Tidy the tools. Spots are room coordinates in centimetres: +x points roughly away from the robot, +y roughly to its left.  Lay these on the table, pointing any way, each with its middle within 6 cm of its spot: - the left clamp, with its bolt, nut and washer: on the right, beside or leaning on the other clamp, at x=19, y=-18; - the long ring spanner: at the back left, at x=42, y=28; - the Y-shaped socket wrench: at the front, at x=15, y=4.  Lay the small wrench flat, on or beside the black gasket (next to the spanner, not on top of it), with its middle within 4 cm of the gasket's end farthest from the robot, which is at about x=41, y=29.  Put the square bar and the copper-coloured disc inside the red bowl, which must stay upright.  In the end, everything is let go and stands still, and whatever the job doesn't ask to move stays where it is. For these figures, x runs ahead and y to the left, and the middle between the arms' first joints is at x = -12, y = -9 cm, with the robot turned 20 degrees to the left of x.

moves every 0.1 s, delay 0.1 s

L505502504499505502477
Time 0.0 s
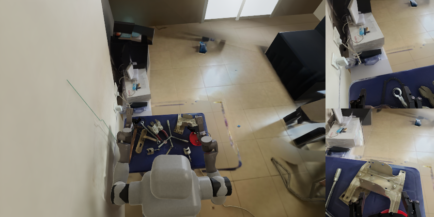C559 R558801393483559579598500521070e581794268 L443803412507558581600501491071e429792285

L511503507498509505477
L522506518497516509484
L533508528495522512500
L532508530494524514500
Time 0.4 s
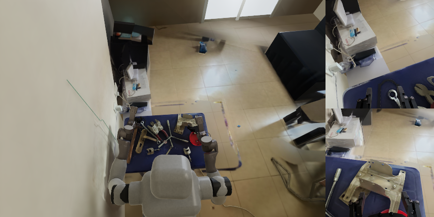C559 R558801393483559579598500521070e581794268 L450805416516562577596508473049e422787291

L530505528494525514500
L524503522494525513500
L520501518495524512500
L514500512495524512500
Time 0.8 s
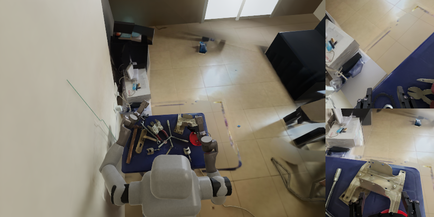C559 R558801393483559579598500521070e581794268 L464808425531573561577519439049e414771310

L512500507495525511500e497456532
L506498502496525511500
L502498498497525511500
L499498492498526510500
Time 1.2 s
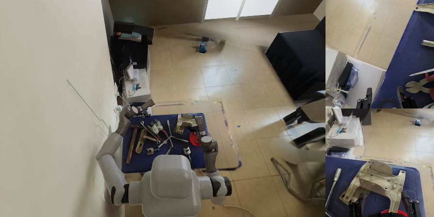C559 R558801393483559579598500521070e581794268 L469809426539582543546523414049e412756322

L498498488498526509500
L495499485498526509500
L493499483498526509500
L492499480499526509500
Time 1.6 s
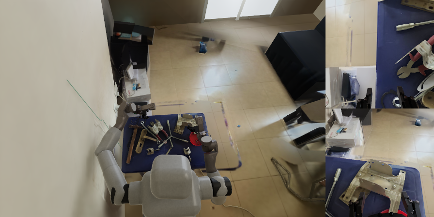C559 R558801393483559579598500521070e581794268 L468809420541588524507523403049e413747326

L491499478499526509500
L490499477499526509500
L488500478499525509500e498479505
L490500478498525509500e502477507
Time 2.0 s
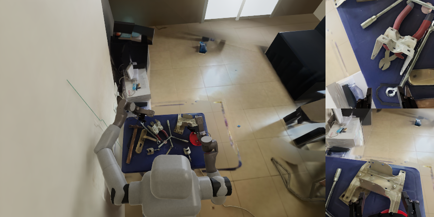C559 R558801393483559579598500521070e581794268 L466809410536593507467520408049e414742328

L486500480498526511500
L492499486498522509500
L496499490498517507500
L496500494499511506500
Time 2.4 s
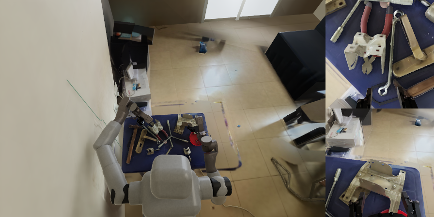C559 R558801393483559579598500521070e581794268 L462809403526596494437512423049e416734331

L496500497499508505500
L499500498499504502500
hold
hold
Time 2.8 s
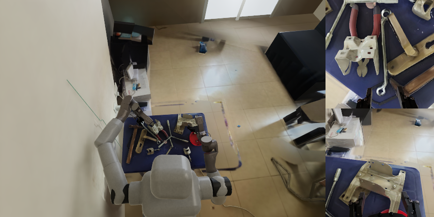C559 R558801393483559579598500521070e581794268 L462809401520598490429507430049e419729333

hold
hold
L496508502504500503474
L493517503507499507474
L496534499505499506482
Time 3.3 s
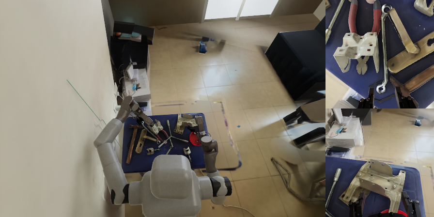C559 R558801393483559579598500521070e581794268 L460811402517598494430508429033e418729333

L501547498504500504500e506508502
L502544496e510508504
L501533496
L502523499
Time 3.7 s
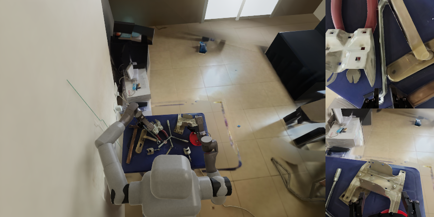C559 R558801393483559579598500521070e581794268 L460827403512599500430508429023e419732333

L502520498
L502513498
L501508499
L501504500500500500477
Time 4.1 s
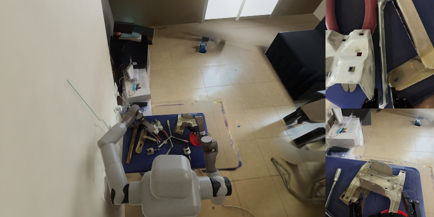C559 R558801393483559579598500521070e581794268 L461832402511599499430508429023e421735334

L501503499500500500477
L501502499500500500487e503495502
L501501500500500500490e503495502
L500501500500501501490
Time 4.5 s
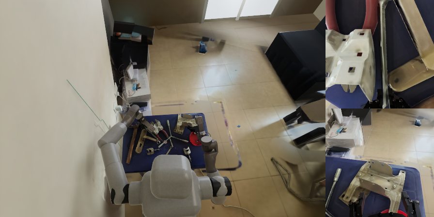C559 R558801393483559579598500521070e581794268 L461833402512599499430508429011e422735334

L501501499499501500490
hold
L501501499
L501502499
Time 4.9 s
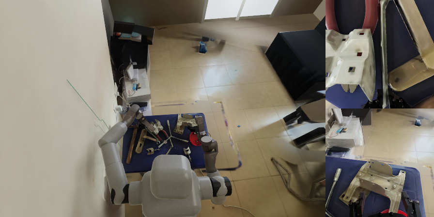C559 R558801393483559579598500521070e581794268 L461833402512599499430507429011e423734334

L501502498
L501501498
L501501499
L501501499
L501501498
L501502498
L501501498
L501501499
L501501499
L501501498
L501501498
L501501499
L501501499
L501501498
L501501498
L501501499
L501501499
L500501498
L500497499
L500493500500501500490
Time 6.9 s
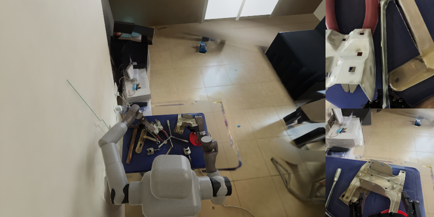C559 R558801393483559579598500521070e581794268 L461833402512599499430507429011e423734335

L499486502501503506490
L498481504501503511490
L494481509504500505490
L487485513506497499490
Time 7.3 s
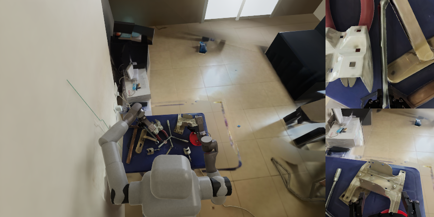C559 R558801393483559579598500521070e581794268 L459828403503600500428502431011e423731335

L477486514507493498490e481485493
L478485514508491499490e481484492
L482482511508494500490
L485479509508497500490
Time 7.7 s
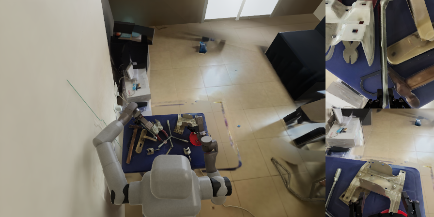C559 R558801393483559579598500521070e581794268 L451823408504599510435510425011e417726333

L496474504500498497490
L503469500493497495490
L503465506494492494490
L501463510495487494490
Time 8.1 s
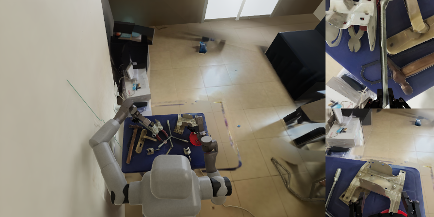C559 R558801393483559579598500521070e581794268 L449813409508599507440511421011e414722331

L497475515500479495490
L495487520505473497490
L494497517506472498490e495492496
L495500516506472498490e496494497
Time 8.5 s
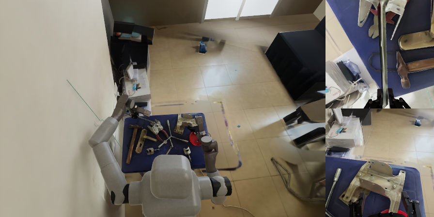C559 R558801393483559579598500521070e581794268 L448805415511599512469515406011e415720331

L492505516506472499490
L493510516507472498490
L496531511505478498490
L498548507503484499490
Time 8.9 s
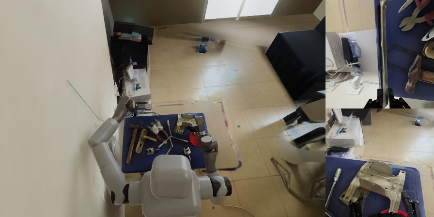C559 R558801393483559579598500521070e581794268 L444808422506597525509525403011e414721331

L499553502501492500490
L501546499
L502533499
L502525499
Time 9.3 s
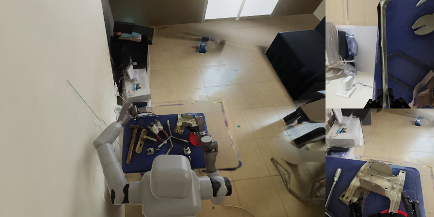C559 R558801393483559579598500521070e581794268 L443826423503596527519527405011e417731332

L502515501
L502510501
L502504501
L502502500
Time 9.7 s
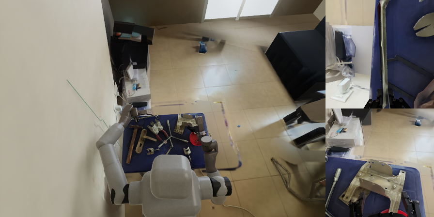C559 R558801393483559579598500521070e581794268 L444832423503596528519527405011e419735333

hold
hold
hold
L501500500500500499514
L501499500500500500511
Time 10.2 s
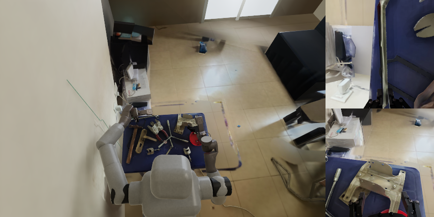C559 R558801393483559579598500521070e581794268 L444832423503596528519527405011e419735333

L500496500500500500508
L499493500
L499494501
L498497500
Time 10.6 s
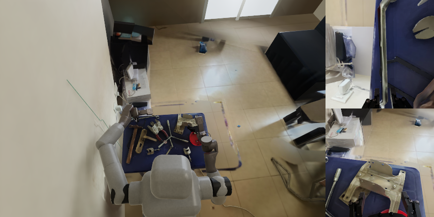C559 R558801393483559579598500521070e581794268 L444831423504596528519527405020e419735333

hold
hold
hold
hold
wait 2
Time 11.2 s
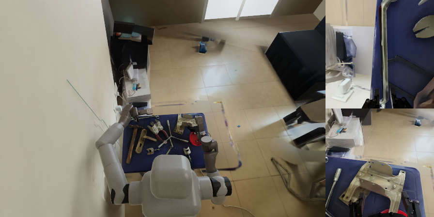C559 R558801393483559579598500521070e581794268 L444830423504596528519527405020e418733333

hold
L500488500
L500476500
L506456496500506501500
L512444490499512502500
L523449483499521504500
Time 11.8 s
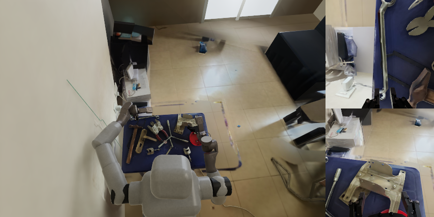C559 R558801393483559579598500521070e581794268 L445819421504597526514525404020e415728332

L529463478498526505500
L531480471497528505500
L529488471497528505500
L528494469497529505500
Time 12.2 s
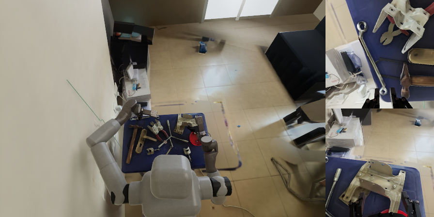C559 R558801393483559579598500521070e581794268 L456806412506598521477522405020e413716330

L528496469498529504500
L528500466498529503500
L527502465498529503500
L525505464498528503500
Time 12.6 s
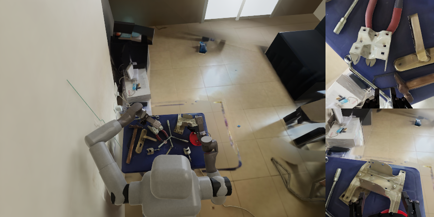C559 R558801393483559579598500521070e581794268 L468805399508599515439517422020e413712329

L525506464498528503500
L526509463498529503500
L527510463498529503500
L526512462498529503500
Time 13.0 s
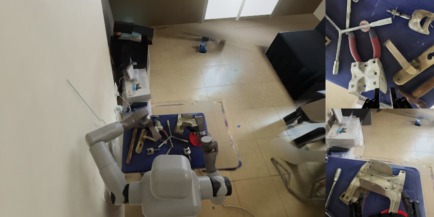C559 R558801393483559579598500521070e581794268 L477807385508599509413511452020e414710330

L526512462498529502500
L525514462498529502500
L525516462499529503500
L525518461499529503500
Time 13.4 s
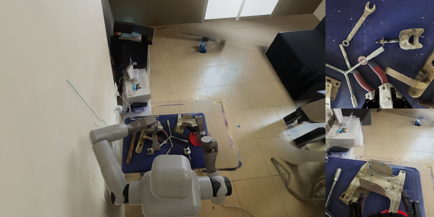C559 R558801393483559579598500521070e581794268 L487812371507600505401507491020e419710332

L526518460498529503500
L526520461498529503500
L527521461498529503500
L522519466498524503500
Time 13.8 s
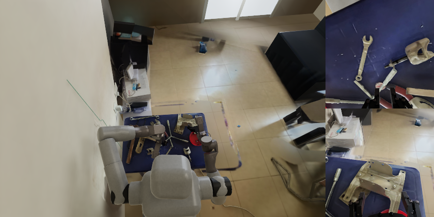C559 R558801393483559579598500521070e581794268 L497819357503600502405502532020e427712335

L519516472498519502500
L513511481499513501500e513513505
L509508486499509501500e508512503
L505504492499505501500
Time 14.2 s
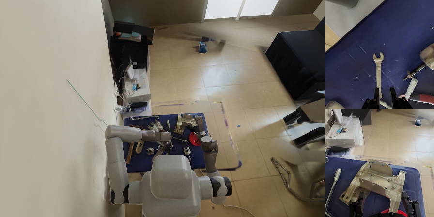C559 R558801393483559579598500521070e581794268 L504825347501600501416500555020e434716338

L503502496
hold
hold
hold
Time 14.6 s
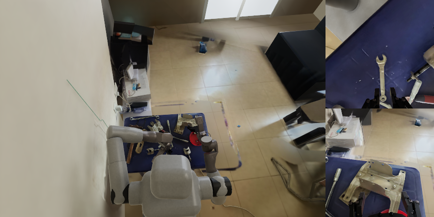C559 R558801393483559579598500521070e581794268 L504825346500600500417500556020e435718339

L503510500
L504520501
L503525499
L501525499
L500518499
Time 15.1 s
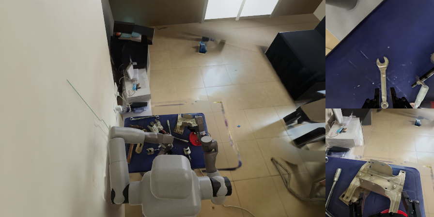C559 R558801393483559579598500521070e581794268 L506832347500600500418500557020e437722339

L500512498e497515499
L501506499499499499479e496512499
L501503498499499499479
L500501501500500500489
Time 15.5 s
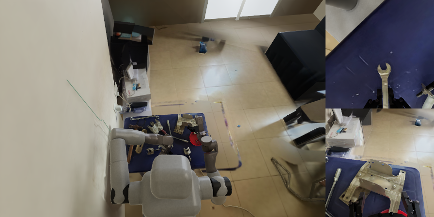C559 R558801393483559579598500521070e581794268 L506837347500600500418500557011e437727339

L500500500500500500491
L500500500500500500491
L500500500500500500491
L500494500
L500487500
L500472502
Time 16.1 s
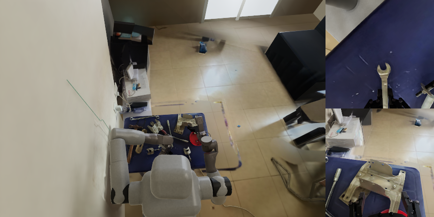C559 R558801393483559579598500521070e581794268 L506836347500600499417500556010e437726339

L499462503500499500491
L494451513501491499491
L489446521502484498491e475470491
L483457532503477498491e473477490
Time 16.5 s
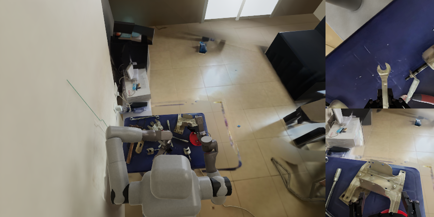C559 R558801393483559579598500521070e581794268 L504820348500600498413501549010e432717338

L481472534503473497491
L478486536503472498491
L478492536502472498491
L478497535502471497491
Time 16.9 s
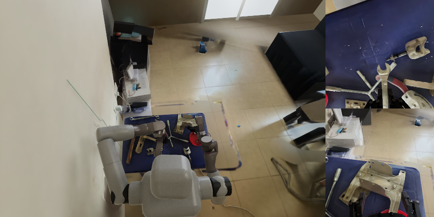C559 R558801393483559579598500521070e581794268 L496810361503600502401503514010e423711334

L477499535502471498491e490495495
L477500534501472498491e493495496
L477499536502472498491
L477500536502471498491
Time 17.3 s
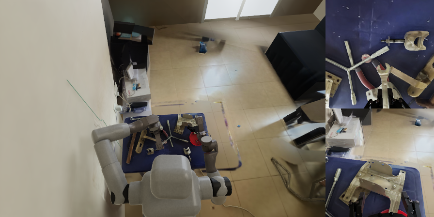C559 R558801393483559579598500521070e581794268 L488809375505600506404506473010e419711332

L477501535502471498491
L477501534502472498491
L478500534501472498491
L478500534501471497491
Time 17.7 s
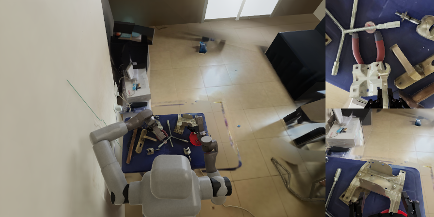C559 R558801393483559579598500521070e581794268 L479809389504599511423510438010e417713332

L478500534502471497491
L478501534502472498491e506503503
L478501535502472498491e510503505
L478500535502472498491
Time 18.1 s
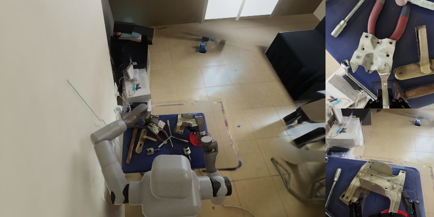C559 R558801393483559579598500521070e581794268 L470809402503599514455514412010e419716333

L478500535502472498491
L479506535502472498491
L479510534502472498491
L482529528501476498491
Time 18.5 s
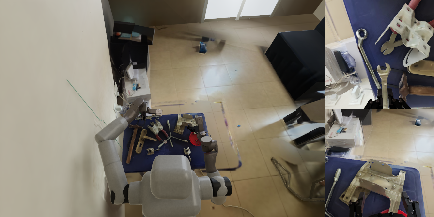C559 R558801393483559579598500521070e581794268 L461810415499599517493517402010e424720335

L485545524501480498491
L492551510500489499491
L497545502500496500491
L501533499
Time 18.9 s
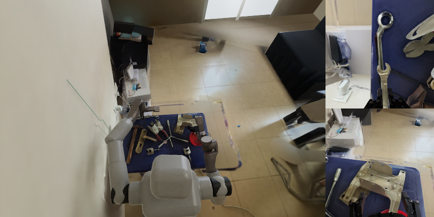C559 R558801393483559579598500521070e581794268 L456826423497598518515518403010e433732338

L501524500
L500515500
L500500500
L500500500
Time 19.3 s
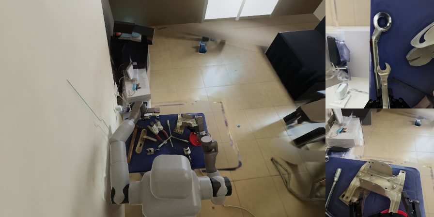C559 R558801393483559579598500521070e581794268 L456831424498598518516519403010e436737338

L500496498
L500496500
L499497501
hold
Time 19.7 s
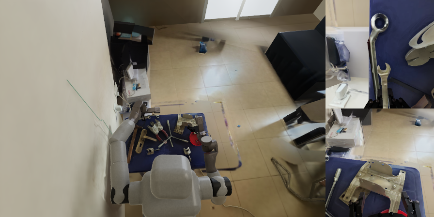C559 R558801393483559579598500521070e581794268 L457831423498598518515518403010e436736338

hold
L497499496501501500491
L495498493501502500491
L494502492500503500491
L495506493
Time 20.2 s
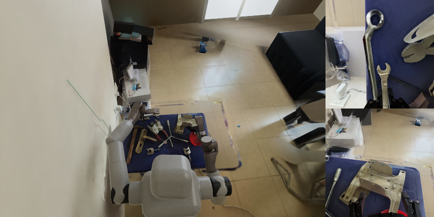C559 R558801393483559579598500521070e581794268 L455831421498598518514518403010e432735337

L497509495
L499510498
L500508499
L500506500
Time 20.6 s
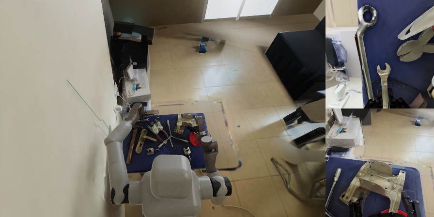C559 R558801393483559579598500521070e581794268 L454833420498598518513518402010e430736337

L500503501
hold
hold
hold
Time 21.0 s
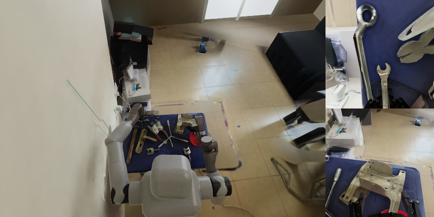C559 R558801393483559579598500521070e581794268 L454834420498598518513518402010e431737337

hold
L500500500501501500514
L500500500501501500508
L500495499500500500506
L499490500
L498472500500500499500
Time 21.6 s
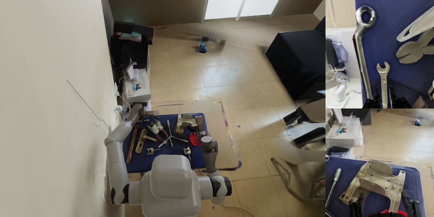C559 R558801393483559579598500521070e581794268 L454834420498598519512519403018e429735336

L496458500500500498500
L490449502500501494500
L486450501499501490500
L484461501500501490500
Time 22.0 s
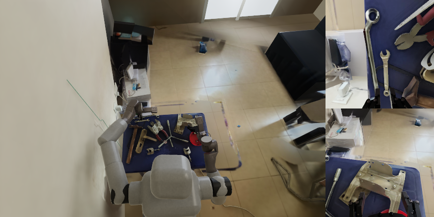C559 R558801393483559579598500521070e581794268 L452819419504598517512517402018e423727335

L487471501500501492500
L492483498499501494500
L494487500500500496500
L496493500
